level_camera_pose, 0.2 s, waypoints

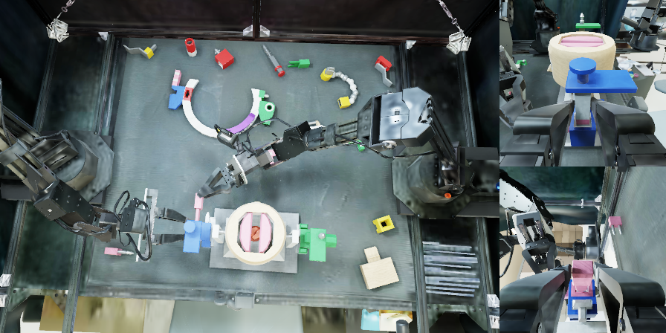R -116 885 181, -88 4 -47, 3 100 3, 22. L -128 839 94, 96 27 -7, -7 0 -100, 16. Camera 1008, 0 96 27, 100 0 0
R471721295412504453503600503022 L468710273596527493493500400016

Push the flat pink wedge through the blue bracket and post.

R471721293412504453503600502000 L468710273596527493493500400000
